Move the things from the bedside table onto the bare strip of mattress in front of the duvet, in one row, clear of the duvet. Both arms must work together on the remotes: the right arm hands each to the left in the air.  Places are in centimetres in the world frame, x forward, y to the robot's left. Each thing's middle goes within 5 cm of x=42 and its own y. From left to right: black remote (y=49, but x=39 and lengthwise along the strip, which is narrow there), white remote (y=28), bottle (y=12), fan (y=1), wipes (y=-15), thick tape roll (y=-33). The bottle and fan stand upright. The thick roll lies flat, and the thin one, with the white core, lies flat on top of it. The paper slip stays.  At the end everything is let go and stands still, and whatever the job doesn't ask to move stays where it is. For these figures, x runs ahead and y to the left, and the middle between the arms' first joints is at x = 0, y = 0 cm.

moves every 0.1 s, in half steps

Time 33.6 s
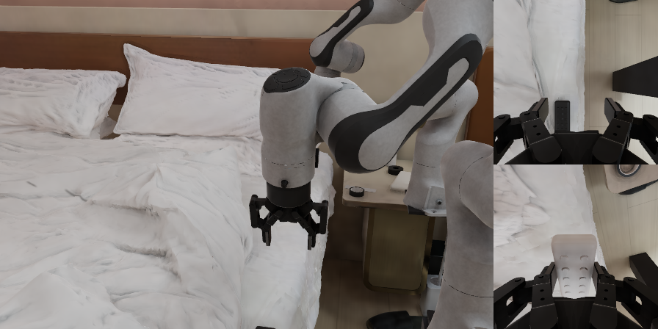C520 R552628659485593468589498454041e636505613 L518618465505596526598500480068e623506461

R411468337502474502490e529504475
R434470340502476500490e529504481
R452472349500478500490e528504486
R471476361500480502490e528504490
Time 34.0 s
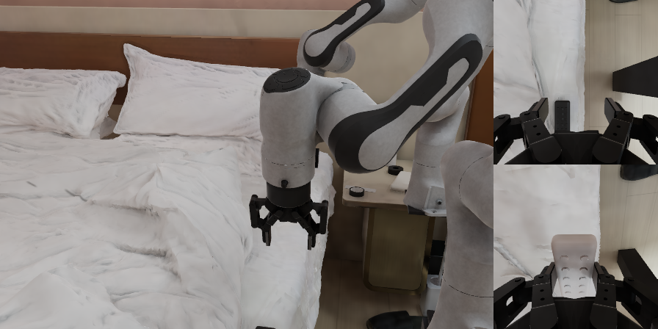C520 R539622626491594466596499471041e642505609 L518618465505596526598500480068e623506461

R484480379500484502490e527502494
R495484403500488502490e524502497
R498490433500490500490e514502499
R498494464e504500501
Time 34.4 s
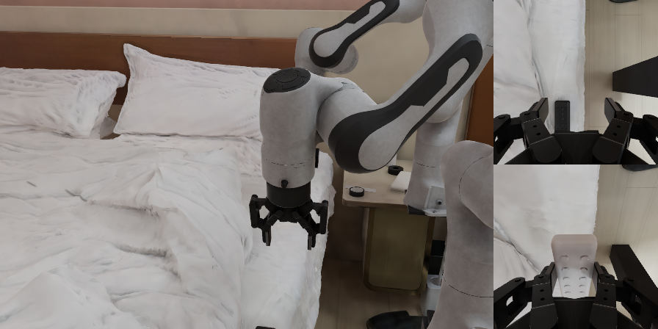C520 R538619607493594466598500480041e646506608 L518618465505596526598500480068e623506461

R497498488e500500500
hold
hold
hold
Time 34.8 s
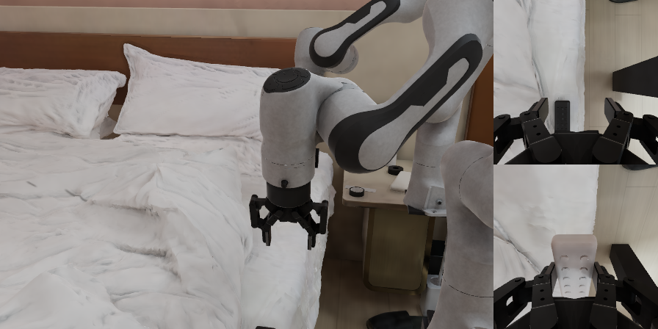C520 R538619606493594466598500480041e646506608 L518618465505596526598500480068e622506461

hold
L495500507e496498499
L483496526496500499500e485496497
L466492559494500499500e471494496
L449488595492500500500e454492496
L446488625494498501500e444490498
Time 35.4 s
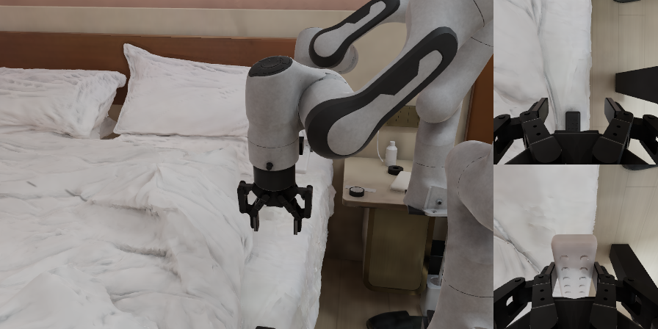C520 R538619606493594466598500480041e646506608 L511615480505597522598500480068e617505460

L452488654494498501500e439492503
L464488682e437494512
L482488707498500502500e435496522
L505488720e439500532
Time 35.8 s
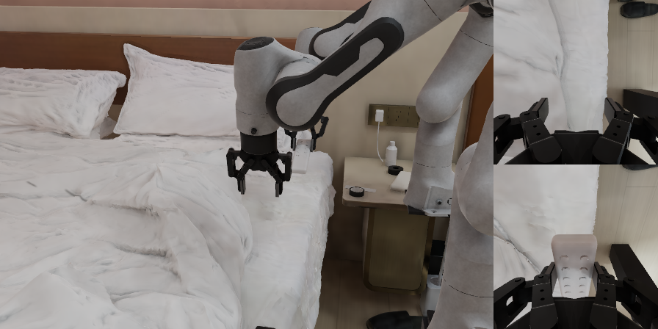C520 R538619606493594466598500480041e646506608 L506612520503598520598501480068e605504463

L537490723502498502500e449502536
L560492718506500501500e454506543
L575494703506500499500e461508545
L586498676507500496500e469508546
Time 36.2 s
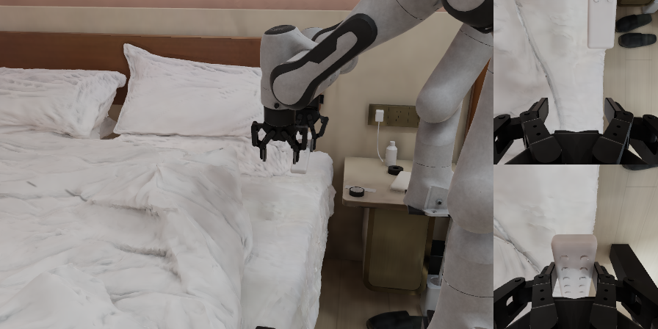C520 R538619606493594466598500480041e646506608 L521610565503597523598501480068e597505471

L582498642505500497500e478508540
L565498600505498497500e486506528
L539498555e489504517
L508500519e493502508
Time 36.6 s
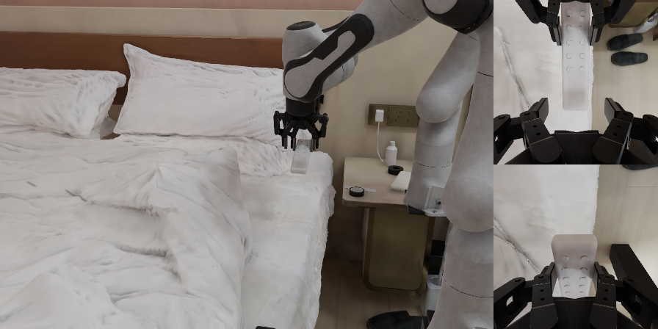C520 R538619606493594466598500480041e646506608 L534610583505596526598500480068e595506477

L496504501
L496504501
L500504502
hold
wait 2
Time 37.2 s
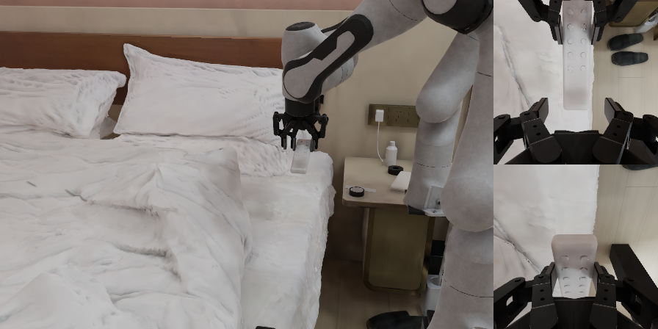C520 R538619606493594466598500480041e646506608 L533610583505596526598500481068e594506477

hold
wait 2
L502520510
L504538518
L504544520
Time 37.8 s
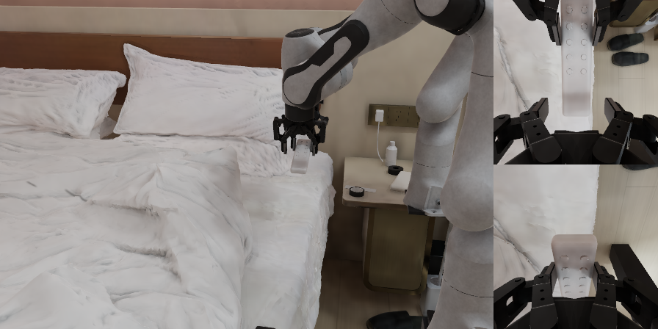C520 R538619606493594466598500480041e646506608 L534615585505596526598500480068e592507479

L503532516
L501512506
L501512506
L501516506
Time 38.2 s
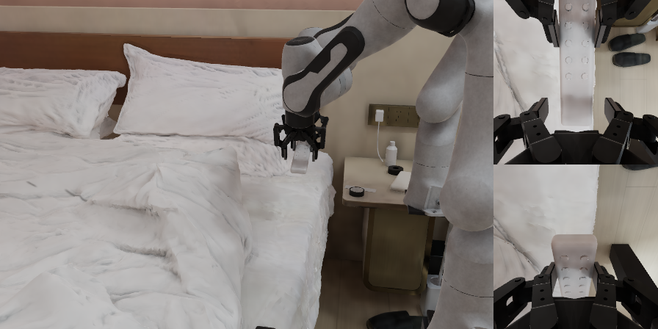C520 R538619606493594466598500480041e646506608 L534619587505596526598500480068e590508482

L502516508
L502514508
L501510506
L501512506
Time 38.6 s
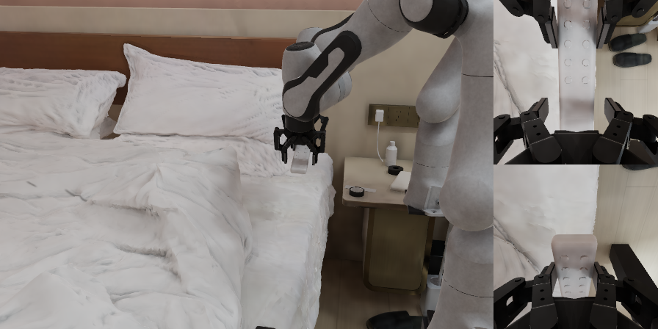C520 R538619606493594466598500480041e646506608 L534622588505596526598500480068e588509483

L501510506
L501504504500500500460
L500500502500500500460
L500498500500500500460
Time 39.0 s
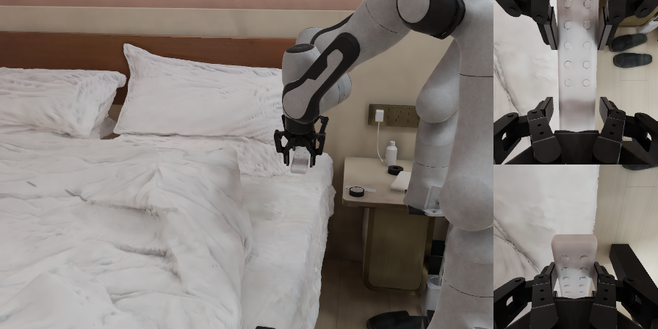C520 R538619606493594466598500480041e646506608 L534623589505596526598500480052e587509484

L502500500500500500460
L502500500500500500460
L500500500500500500460
L500500500500500500460
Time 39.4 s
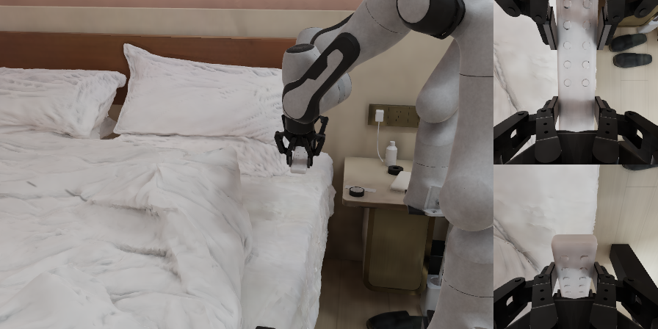C520 R538619606493594466598500480041e646506608 L534623589505596526598500480042e587509484

R500500498500500500522 L500500500500500500460
R500498498500500500522
R503472505500500500522
R505444513500500500516
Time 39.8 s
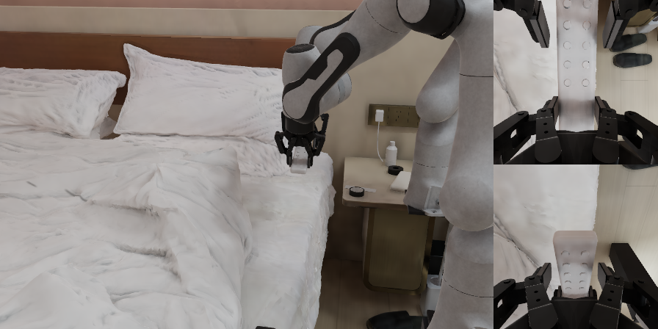C520 R537615606493594465598500480060e649507606 L534623589505596526598500480042e587509484

R532422534502512500508
R555420545502524498500
R575428553503528495500
R575430553501530496500
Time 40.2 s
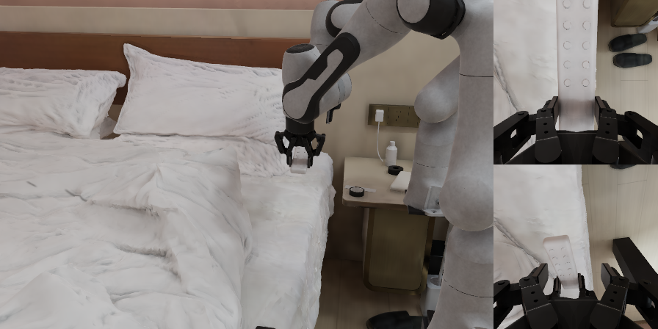C520 R548599615489594468593498464063e665513598 L534623589505596526598500480042e587509484

R542462534502518498500
R515492513
R498512498
R497504503
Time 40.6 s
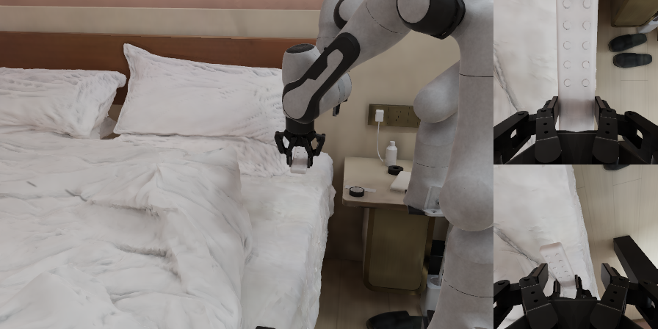C520 R552596618488594468591498459063e670516595 L534623589505596526598500480042e587509484

hold
hold
hold
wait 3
L486504485e499500496
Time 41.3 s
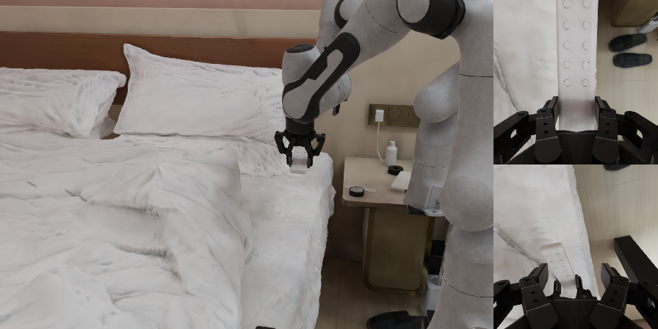C520 R552596618488594469591498459063e670516595 L534623588505596526598500480042e587509484

L452518441495500503490e497498488
L407538377492498508490e494494475
L381552315488498509490e496492462
L387558275488500509490e498490453
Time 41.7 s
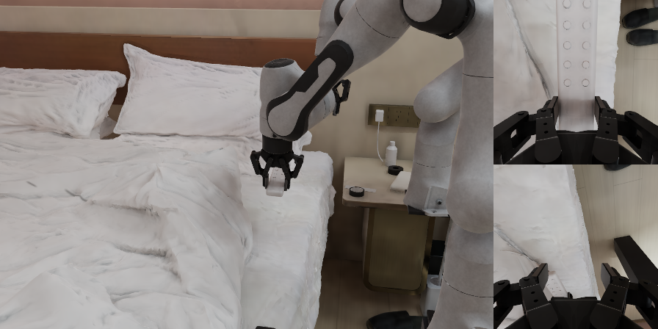C520 R552596618488594469591498459063e670516595 L514632559500598519598503481042e586508478

L410560251485500505490e504490452
L442558245486500503490e510490451
L476554253488502501490e514490454
L507546281492502500490e517492457
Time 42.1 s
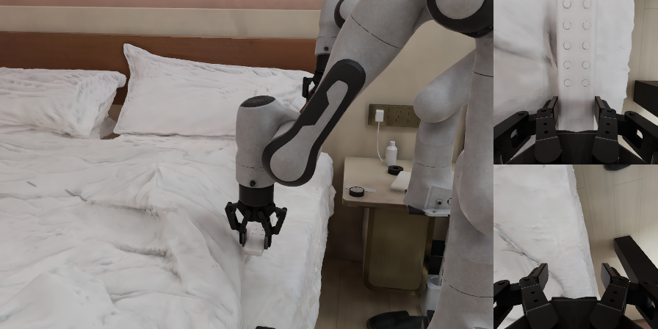C520 R552596618488594469591498459063e670516595 L504644506499600510598502481042e586506469

L529538324493502497490e519492463
L531528372e514496472
L524516431500502498490e509498484
L510504481e505498495
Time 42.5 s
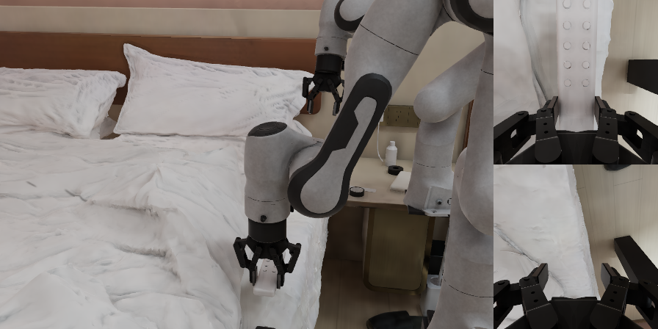C520 R552596618488594469591498459063e670516595 L509649483501600507598501480042e589506464

hold
L501498504
hold
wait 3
L494520501
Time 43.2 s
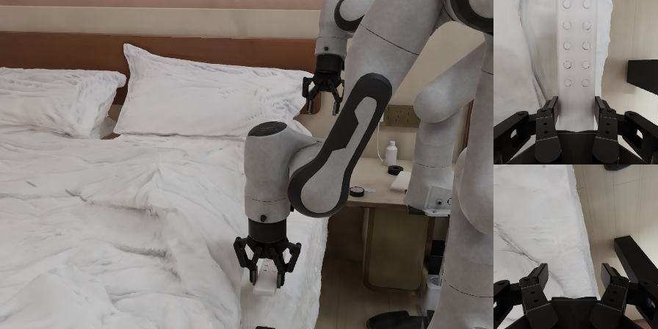C520 R552596618488594469591498459063e670516595 L509650483501600508598501480042e588506464

L490538502
L486544503
L488534503
L491522504
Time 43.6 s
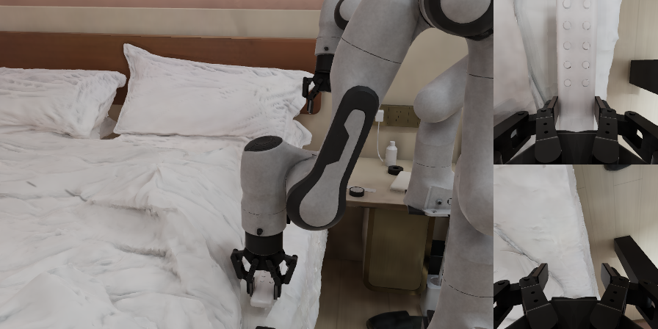C520 R552596618488594469591498459063e670516595 L507657483501600508598500480042e580508467

L494522501
L494522501
L494514501
L496514501
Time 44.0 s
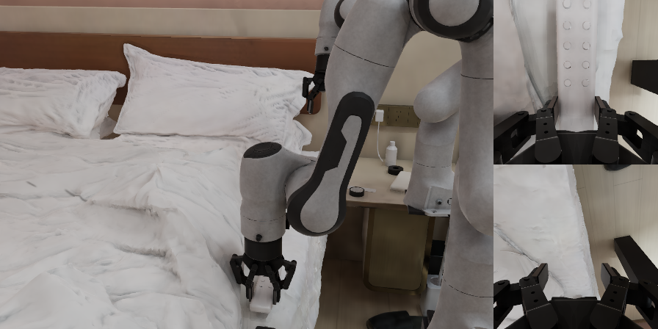C520 R552596618488594469591498459063e670516595 L507660484501600508598500480042e577509468

L496518501
L496520501
L496520499
L494516499
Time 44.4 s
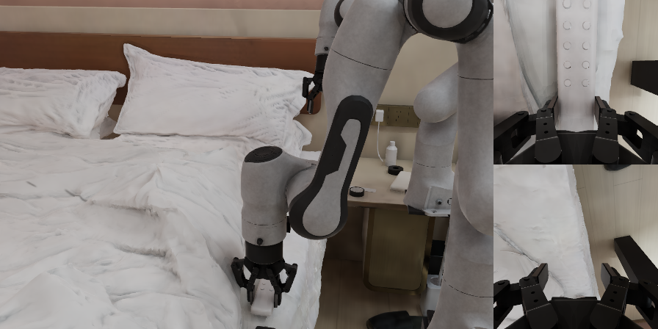C520 R552596618488594469591498459063e670516595 L507662484501600508598500480042e576510468

L492510500
L489504498
L490502500
L490502500
L490502500
L490502500
L490502500
L490502500
L490502500
L490502500
L490502500
L490502500
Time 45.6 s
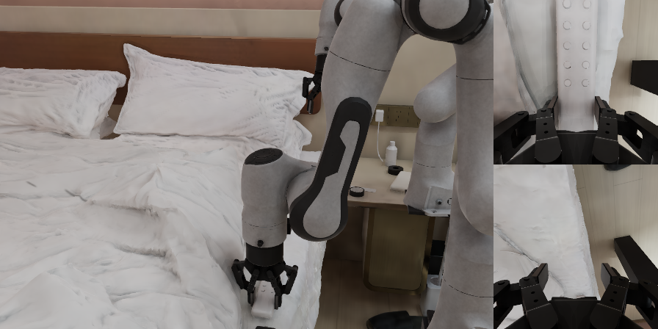C520 R552596618488594469591498459063e670516595 L508663484502600508598500480042e575510469

L490502500498500500518
L490502500498500500518
L490476500498500500518
L485448499500498502513
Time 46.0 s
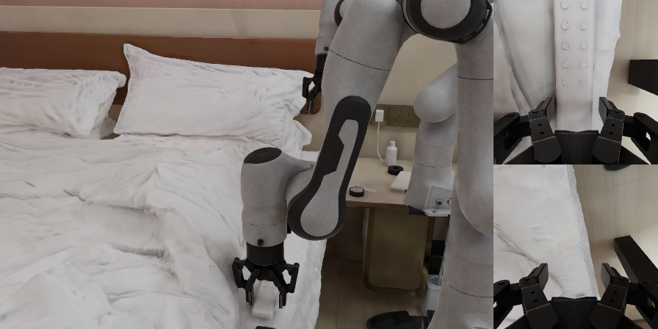C520 R552596618488594469591498459063e670516595 L508661484502600507598499480057e578509468

L491406496505498503506
L508392488506500499500
L529396481507500496500
L526400480510500498500
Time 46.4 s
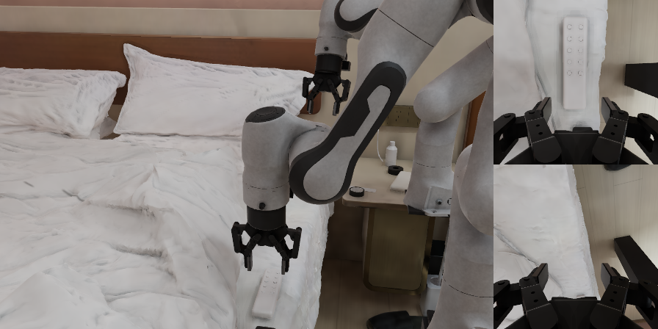C520 R552596618488594469591498459063e670516595 L509638482502599513598501481061e599505460

L528400479510502498500
L528398477509500496500
L528398477509500496505
L526398478509500496505
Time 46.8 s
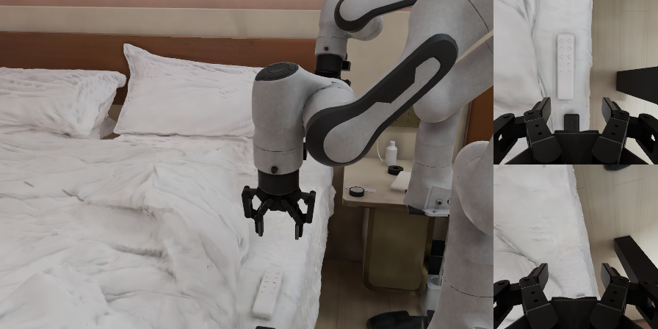C520 R552596618488594469591498459063e670516595 L515617478504598521598500481064e620506453

L526400478510500498506
L526398478510500498500
L515442484506500499500
L503486493
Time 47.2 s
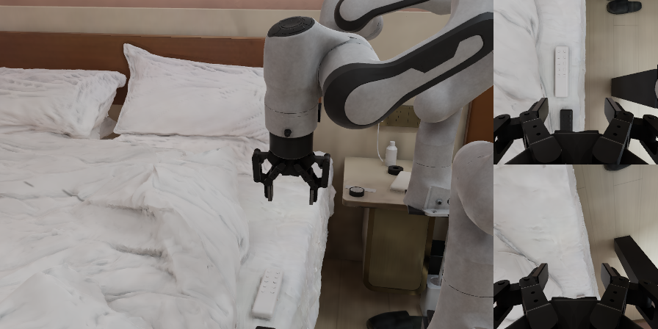C520 R552596618488594469591498459063e670516595 L519600474504596527598501481068e633510450

L496516501
L496508501
L498496498
hold
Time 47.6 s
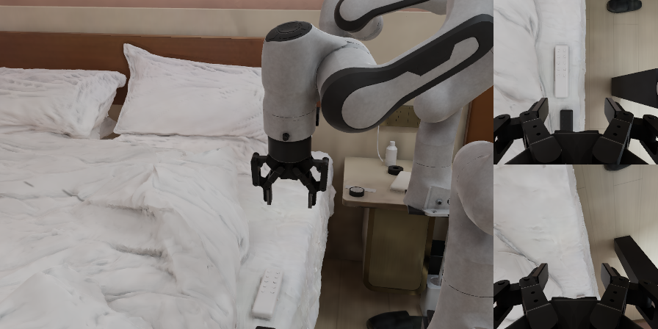C520 R552596618488594469591498459063e670516595 L518601475505596527598501480068e632509450

hold
hold
R498502509500504500500e494496501
R491506533500514498500e484490503
R483514569499530496500e467482507
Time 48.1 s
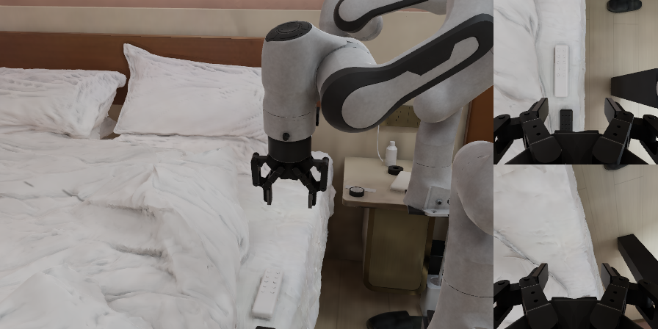C520 R551597623486594470587497451063e668515596 L519601475505596526598501481068e632509450

R476520606499546494500e448474514
R479526636499558494500e439470522
R490532660499568494500e435470531
R507544683498576492500e431470540
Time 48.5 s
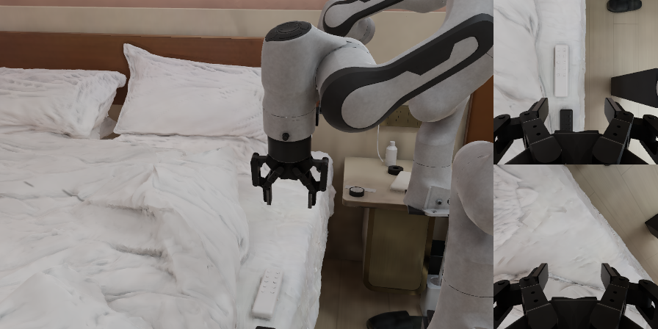C520 R548603653477595477554493416063e656510601 L518601475505596526598500481068e632509450

R531552698500584492500e427470551
R556560707500588490500e430474563
R584566707500592490500e436480571
R614572702498594490500e440484583
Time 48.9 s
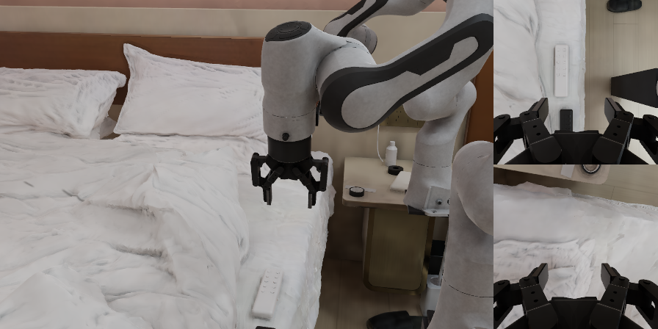C520 R563616697474596494487491401063e642505614 L518601475505596526598500481068e632509450

R640576688500594492500e453490586
R661576665502590491500e466496587
R676576637502586491500e478502587
R680574610502582491500e488506585
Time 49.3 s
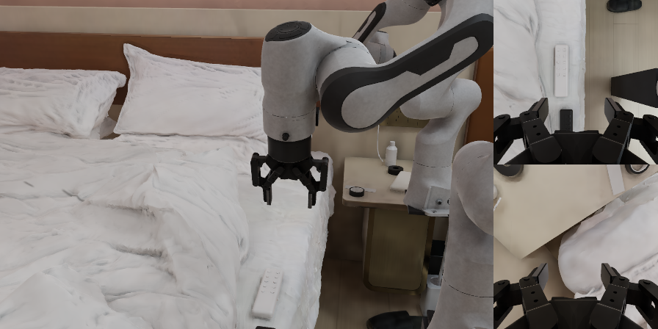C520 R599633730481598511427493433063e636504632 L518601475505596526598500481068e632509450

R679568586502574491500e497510580
R665560560502566491500e503512571
R644550540503556493500e507514560
R620540523503544495500e508512547
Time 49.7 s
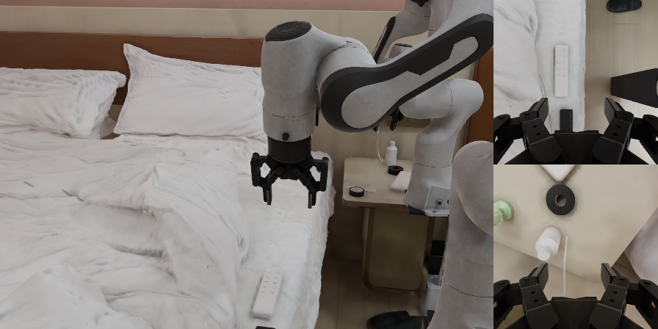C520 R633645741494598519404499474063e637507646 L518601475505596526598500481068e632509450

R587530512502532498500e510510535
R548516506502518498500e506506519
R513504505e504502507
hold
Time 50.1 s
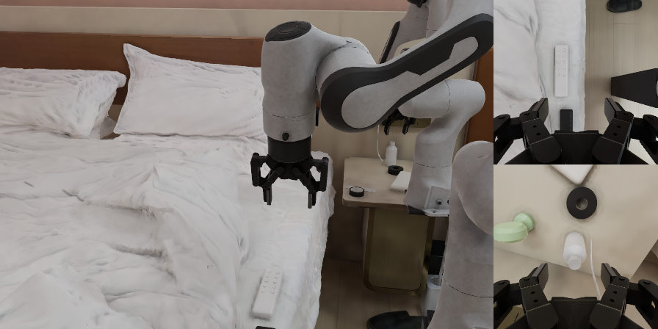C520 R641648742497598520401500485063e638508650 L518601475505596526598500481068e632509450

hold
R504500501
hold
hold
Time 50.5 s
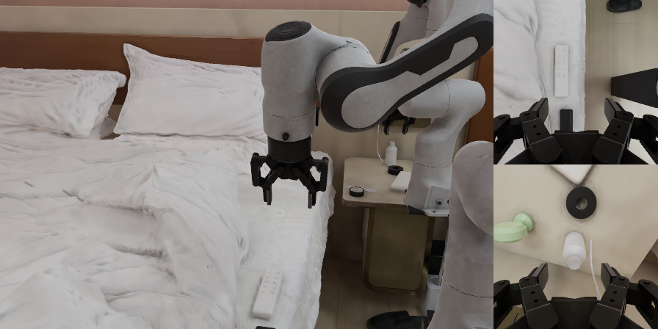C520 R642648742497598521401500485063e638508650 L518601475505596526598500481068e632509450

hold
R499530506
R499558513
R499560515
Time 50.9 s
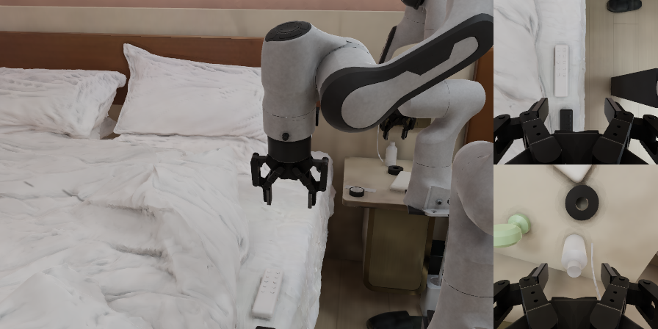C520 R642655743497598520401500485063e637511657 L518601475505596526598500481068e632509450

R499546513
R498530511
R500534508
R500534508
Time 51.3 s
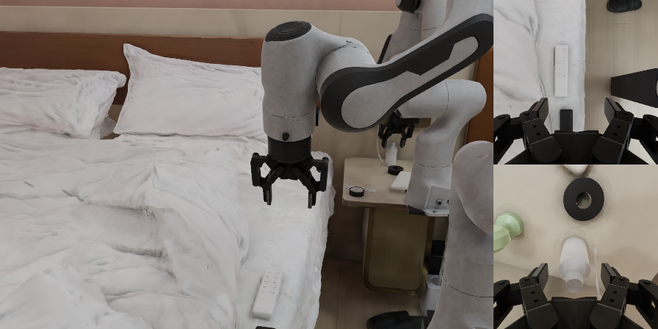C520 R641663745497598520401500485063e636515665 L518601475505596526598500481068e632509450

R499520506
R501514506
R501514504
R501516504
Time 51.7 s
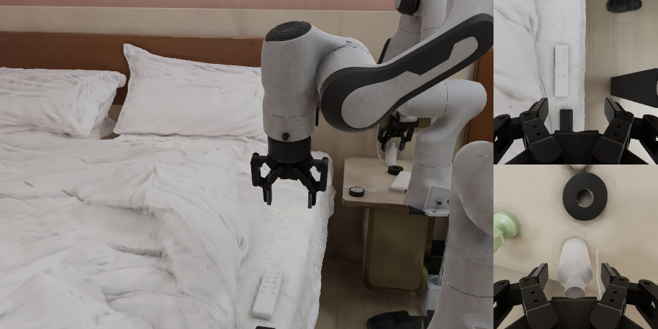C520 R641667746497598520401500485063e637517669 L518601475505596526598500481068e632509450

R499514504
R499512506
R501512504
R500508502500500500460
